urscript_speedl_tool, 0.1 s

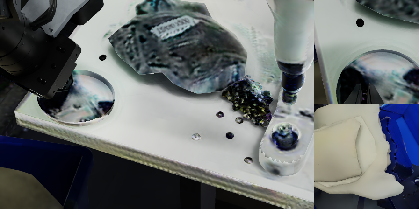R 373 432 160, 32 88 34, 74 0 -68, 98. L -130 723 759, 31 86 41, 79 0 -61, 8. Camera 751, -2 71 70, 100 3 0

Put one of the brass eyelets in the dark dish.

speedl(in_tool([0.000, 0.000, 0.000, 0.00, 0.00, 0.00]), a=5) # right
rq_move(0) # right
speedl(in_tool([0.000, 0.000, 0.000, 0.00, 0.00, 0.00]), a=5) # left
rq_move(247) # left
